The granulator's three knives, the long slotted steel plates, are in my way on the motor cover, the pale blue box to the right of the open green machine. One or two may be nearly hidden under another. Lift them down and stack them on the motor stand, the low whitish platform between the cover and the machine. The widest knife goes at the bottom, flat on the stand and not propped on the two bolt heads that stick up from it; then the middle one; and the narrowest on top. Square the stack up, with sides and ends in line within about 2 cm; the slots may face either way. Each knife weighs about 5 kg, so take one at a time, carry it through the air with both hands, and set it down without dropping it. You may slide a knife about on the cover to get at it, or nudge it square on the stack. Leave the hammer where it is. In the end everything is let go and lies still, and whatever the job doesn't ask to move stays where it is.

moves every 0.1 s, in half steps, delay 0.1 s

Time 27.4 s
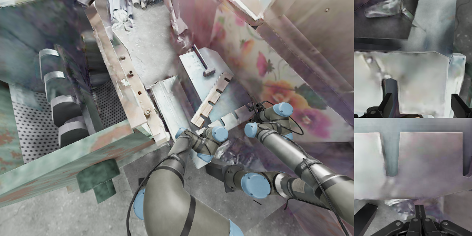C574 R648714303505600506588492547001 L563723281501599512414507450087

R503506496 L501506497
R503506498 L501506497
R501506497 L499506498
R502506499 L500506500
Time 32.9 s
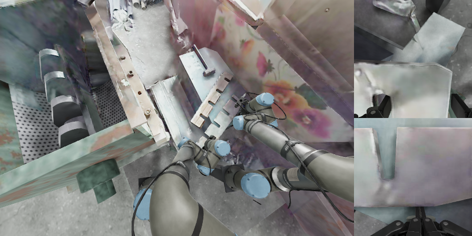C574 R633719319506600505562492578001 L566730262499599510442508419087

R472500516500484500500 L506500478499486498500
R473500513500486500500 L506500478500486500500
R473500513500486500500 L506500478500486500500
R474500510500488500500 L504500479498486501500
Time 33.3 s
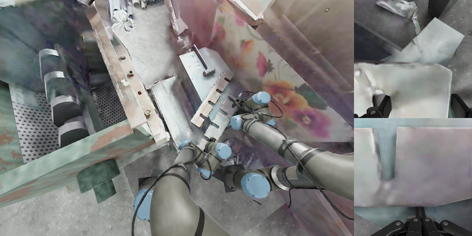C574 R628720321505600506554492584001 L567731258499600510450508414087

R475500509499486498500 L505498481499488498500
R477500508499490498500 L505498484499490498500
R480500509500490500500 L506498485499490498500
R483500507500492500500 L505500488500492500500
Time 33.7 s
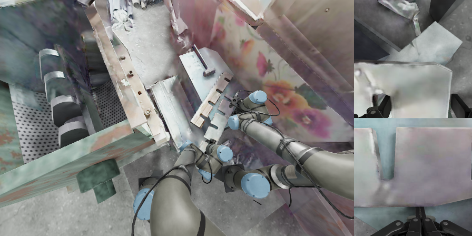C574 R624720322506600505548492588001 L568731255499600509457508410087

R483500507500492500500 L503500489500492500500
R487500505500494500500 L502498492
R489500504 L502500495500494500500
R492498502 L502498495
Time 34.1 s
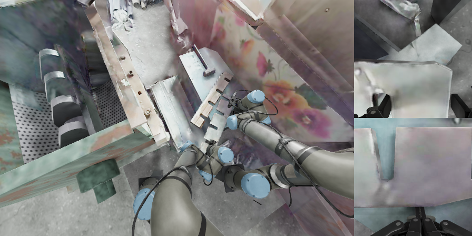C574 R622720323506600506544493589001 L568731253499600509460508409087

R494498501 L501500497
hold
hold
R498486501 L500486500
R498474501 L500474500
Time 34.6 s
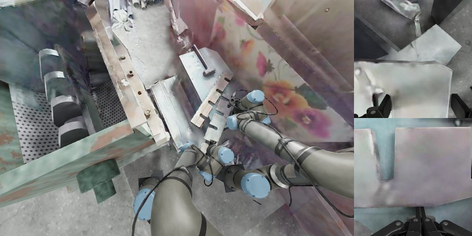C574 R621720323505600506544493589001 L569731253498600509461508408087

R499454503 L500454500
R499446503 L501446502
R497424504498498501540 L501422502502502499462
R496410505497498502540 L501408502505502497462
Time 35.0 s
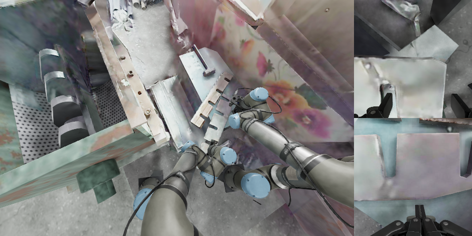C574 R621712323505600505544493590001 L568723253498600509461507408087

R487386518488500507540 L504388500524504489463
R481374531477504513531 L506382499538506481478
R474396547467508519519 L504406495552508473492
R472430552462508521506 L504436495555508471500
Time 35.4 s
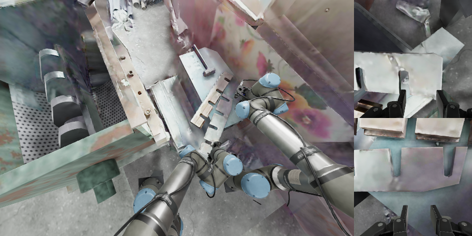C574 R619692327500600496545504589041 L569704253506597524460524412050

R473472554460510522500 L500474491553506472500
R475486553462510521500 L499486489547504474500
R480506550464512522500 L494504485537502477500
R483514551466512521500 L493510483531502478500
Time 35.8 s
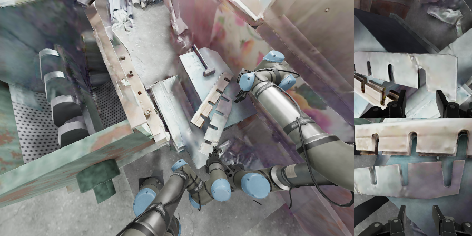C574 R613686337484594470548534581045 L569699251525580555465560428049

R490530552469512522500 L490524483526502481500
R494540551470512519500 L488532484522502483500
R507562549476510518500 L489552485517500486500
R513574548478510514500 L490564487513500490500
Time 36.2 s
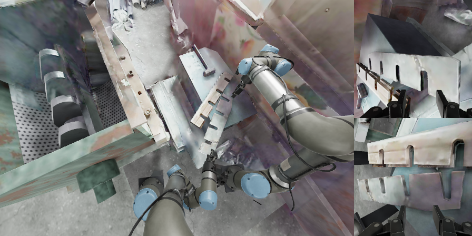C574 R612691346471585457548552571045 L568703248533569565471573437049

R523584537485506511500 L493578492508500493500
R528584530490506506500 L495582496
R529570518 L497568499
R524554514 L500552500
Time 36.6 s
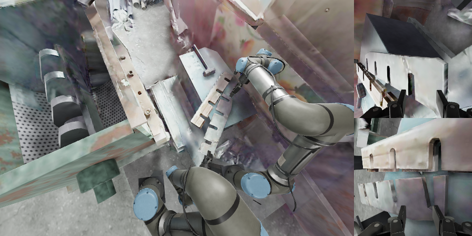C574 R616705352464579450547561563045 L567716247536564568474577441049

R514528508 L501524502
R506514503 L501512502
hold
hold
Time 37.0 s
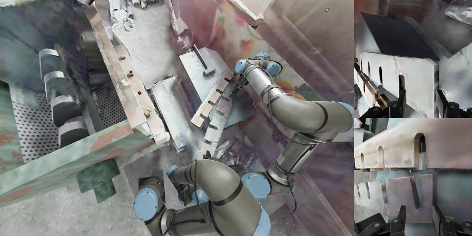C574 R618710353464579451547561563045 L567721247536564568474577441049

hold
R503504501 L500506500503498498500
R503506501497498499500 L500512500505498497500
R503508501 L501518497507498496500
R501508502496500497500 L502518499507500496500
R498508501496500497500 L502520499508500498500
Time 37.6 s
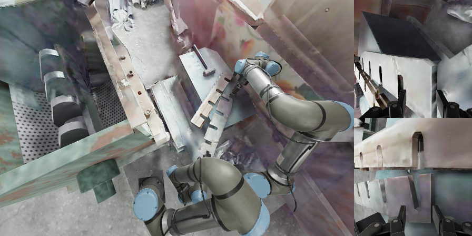C574 R618711353464578449547562563045 L567723247536561570476579443049

R499508503494500497500 L500520500508498498500
R500506500 L499518498506498499500
R501506502496500497500 L499518498507498496500
R500506500496500497500 L501518497507500496500
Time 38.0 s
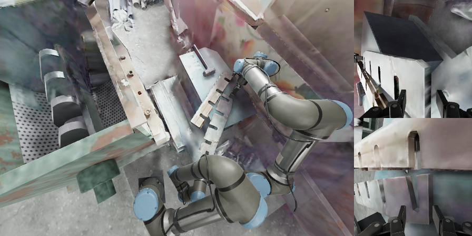C574 R618712354465578447548563561045 L567726246537558573478582447049

R499508503 L501520497507500496500
R498506501 L503512505
L504506511
L507500517
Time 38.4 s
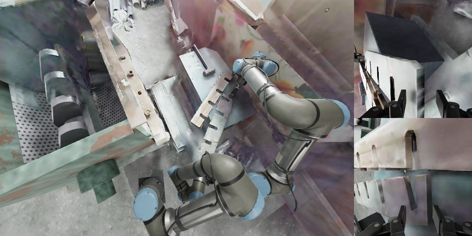C574 R618713354466577446549563560045 L567729247538554575480584449049

L509498516
L510498517
L509498516
L507498517
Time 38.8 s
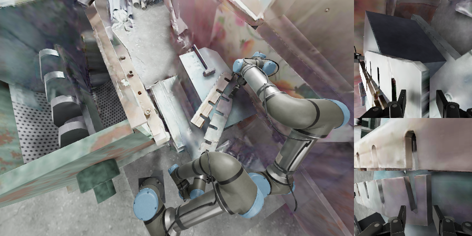C574 R618713354466577446549563560045 L568729249538554575479584449049

L507498517
L505498513
L503498505
hold
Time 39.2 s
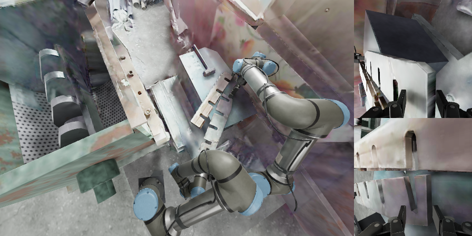C574 R618713354466577446549563560045 L569729252538554575480584449049

hold
L502498499500500500460
L502498499500500500460
L500498500500498500460
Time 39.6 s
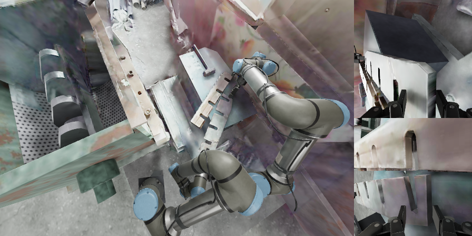C574 R618713354466577446549563560045 L569729252538554575480584450040

L500502500500500500460
L500502500500500500460
L500502500500500500460
hold
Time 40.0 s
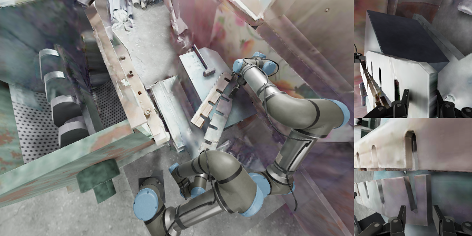C574 R618713354466577446549563560045 L569729252538554575480584450040

hold
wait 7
L499504498499500498490
L499508498501500497490
L499512498502500495490
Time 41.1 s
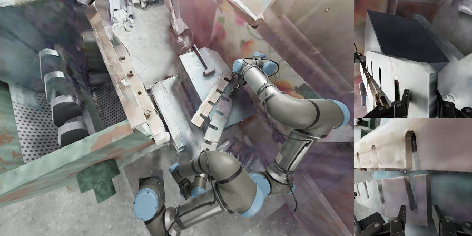C574 R618713354466577446549563560045 L569729252538554575481584450040

L499514498502500495490
L499516498502500495490
L500516500502500495490
L500516500503502494490
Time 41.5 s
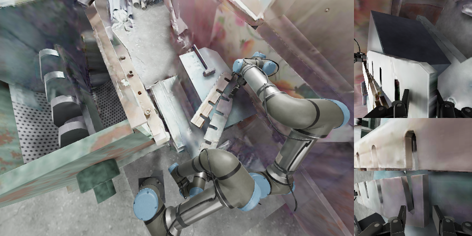C574 R618713354466577446549563560045 L569730252540551577484586451040

L500516500502502495490
L500514500502502495490
L500512500
L502512499501500497490
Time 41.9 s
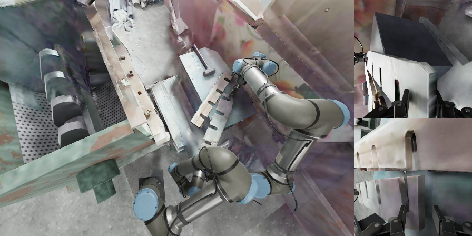C574 R618713354466577446549563560045 L570732252542547577488587453039

L500510500
L500508500
L500506500
L500506500
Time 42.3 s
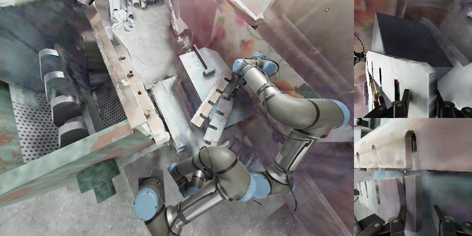C574 R618713354466577446549563560045 L570732252543546578489588454040

L500506500
L500506500
L500506500
L500506500
R496500497 L500506500
R495502496 L500506500
R491502491 L500506500
R490500490 L500506500
R489498488 L500506500
R491498489 L500506500
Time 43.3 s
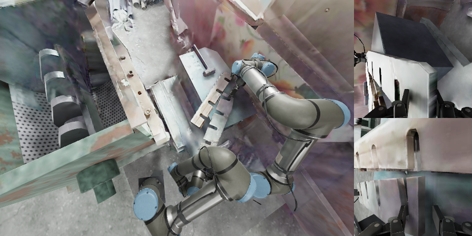C574 R617714352466577446549564560045 L570732252543546578489588454040

R492498491 L500506500
R492498491 L500506500
R493496495 L500506500
R494496497 L500506500
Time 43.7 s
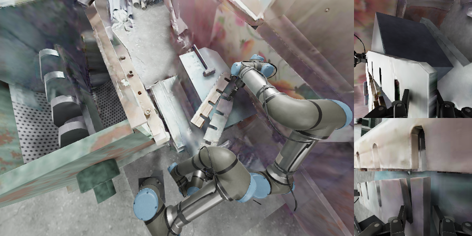C574 R615715350466577446549564560045 L570732252543546578489588454040

R497496499 L500506500
R499496498 L500506500
R500496500 L500506500
R498496501 L500506500
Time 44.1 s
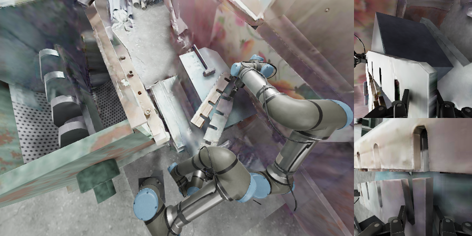C574 R615715350466577446549564560045 L570732252543546578489588454040

R499496503 L500506500
R498496501 L500506500
L500506500
L500506500
L500506500
L500506500
R500500500497500499460 L500506500
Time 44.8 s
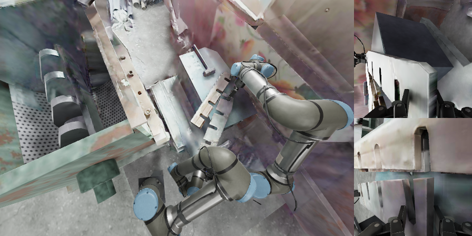C574 R615714350466577446549563560045 L570732252543546578489588454040

R500500500497500499460 L500506500
R500500500500500500460 L500506500
R500502496498500501471
R500502496498500501473
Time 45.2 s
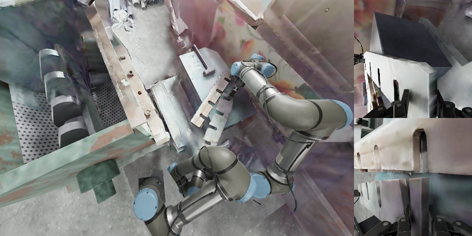C574 R615714351467577446549563560028 L570733252543547577488588453041

R500500500500500500500
hold
R501500502500500500514
hold
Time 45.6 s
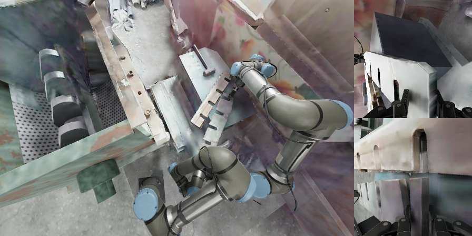C574 R615714351466578447549563561028 L570733252543547577488588453041

hold
R500502500500500500495
R500502500500500500486
R500502500500500500486
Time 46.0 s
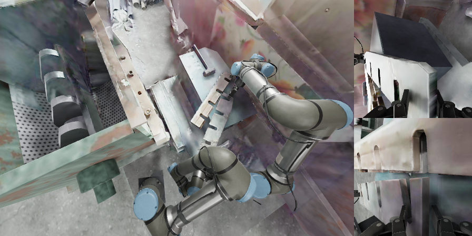C574 R615714351466577446549563560035 L570733252543547577488588453040

hold
hold
hold
R500500500500500500473 L500498500
R500498500500500500473 L501496502
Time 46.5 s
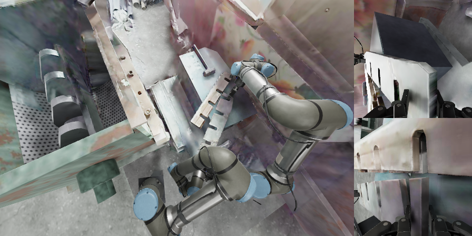C574 R615714351466578447549563560028 L570733252543547577488588453040

R500498500500500500473 L501494502
R499494498 L501492502501500497490
R499492498 L503486501
R499490498 L504482503
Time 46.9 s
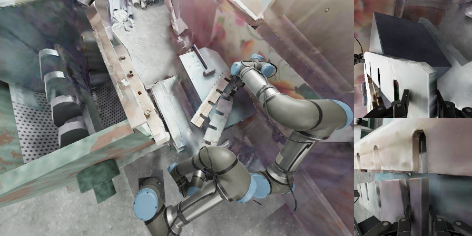C574 R615714351467578447549563560028 L570733252543547577488587453041

R499488498 L504480503
R499488498498500501490 L502482503
R499488498 L501482502
R499490498 L501482502
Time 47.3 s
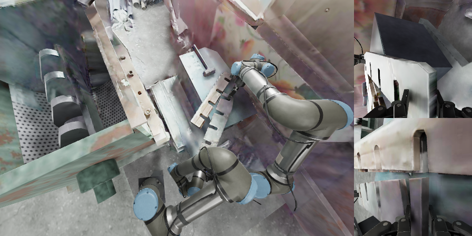C574 R615713351467577446549563560028 L570731251543548577488587453040

R499492498 L501484502501498497490
R499492498 L502484503
R499492498 L502484503
R499490498498500501490 L502486503
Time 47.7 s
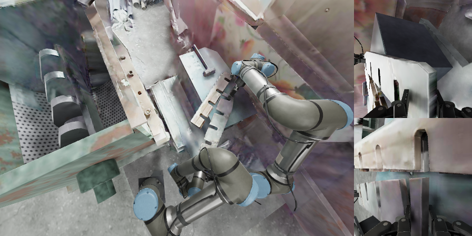C574 R615713351467577446549563560028 L570730251543548577488587452040

R499490498 L501486502502500499490
R499490498 L501486502
R498494497 L501486502
R499494498499502503490 L504486503
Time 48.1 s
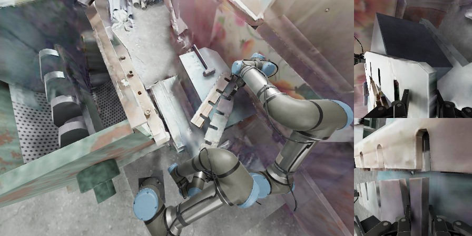C574 R615712351466577445549564560028 L570729251542548577488587452040

R498492497 L504486503
R498492497 L504484503501500497490
R498492497 L501484502
R498492497 L501486502
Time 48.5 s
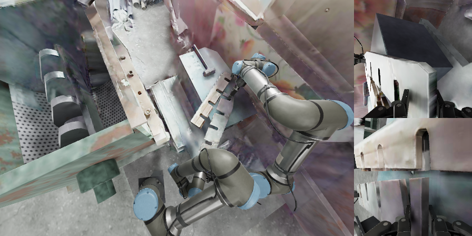C574 R615712350465576446548564560028 L570728251543549576488586451040

R496492497 L502490503
R496492497 L502490503
R496492497 L502490503
R496492497 L501490502
R496492497 L501490502
R496492497 L502490503
R496492497 L500490504
R497492499 L500490504
R497492499 L502492503
R497492499 L502492503
R497492499 L502492503
R496492497 L500492504
R496492497 L500492504
R497492499 L500490504
R497492499498500501490 L501486502502498499490
R499490498 L501482502
R499488498497500502490 L501478502500498500490
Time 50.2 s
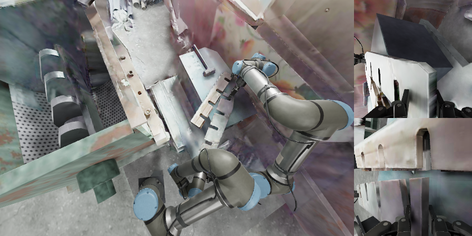C574 R615712350465576445548564559028 L570727251542549576488586451040

R499488498 L501476502498500501490
R499486498496500505490 L502472503
R499490498 L502478503
R497488499 L502478503
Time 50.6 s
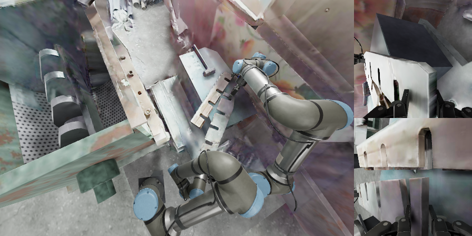C574 R616711350465575444547566558028 L570724250542551575486585450040

R498490497 L503478501500500500490
R498490497497500502490 L504476503
R499488498 L504476503
R499488498 L502478503502498499490
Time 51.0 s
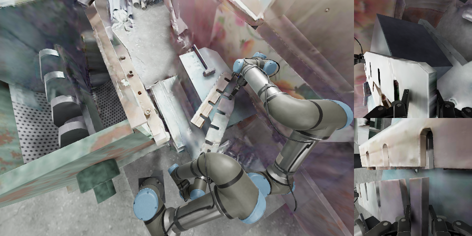C574 R616710350464574443547567558028 L570722250541552575485585449040

R498490497497500504490 L501478502
R498492497 L501480502500498500490
R498492497 L502484503
R499492498 L502484503
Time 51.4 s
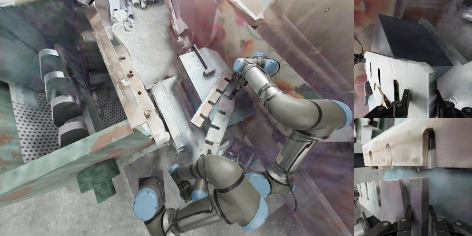C574 R616709350463573443545568557028 L570720250540553575485584448040

R499492498 L502484503
R497490499 L501482502
R497492499498500501490 L503484501
R497492499 L504484503502500499490
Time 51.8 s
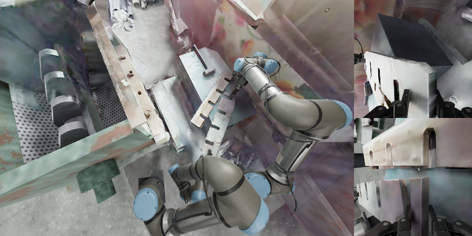C574 R616709350463573442545568557028 L570719250540554574484584448040

R497492499 L502486503
R496492497499502503490 L502486503
R498492497 L502488503
R498492497 L502486503
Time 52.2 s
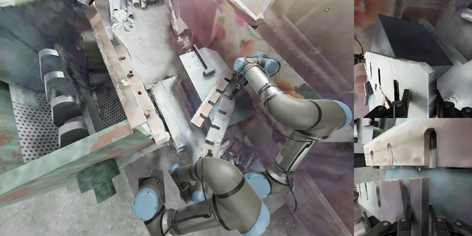C574 R616708350462572442545569557028 L570718250540554574484584448040

R498492497 L502486503
R498492497 L502484503502500499490
R498490497498500501490 L502484503
R498490497 L504486503
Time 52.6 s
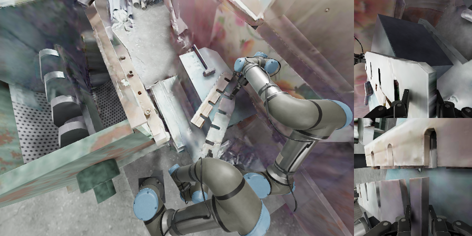C574 R616708350462572442545569557028 L570717249539555574483583448040

R498490497 L504486503
R499492498 L504486503501498497490
R497492499 L502486503
R497492499 L502488503
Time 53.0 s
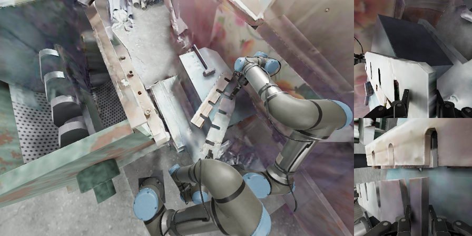C574 R616708350462572442545569557028 L570716249539555574483583447040

R497494499 L500492504
R496494497 L500492504
R496494497 L500492504
R496494497 L500492504
R496494497 L500492504
R496494497 L500492504
R496494497 L500492504
R497494499 L500492504
R497494499 L500492504
R497494499 L500492504
R497494499 L500492504
R494492497498500501490 L499490503
R488492495498498501490 L498488501
R481490495 L495486496502496499490
R476490493498496501490 L494486494
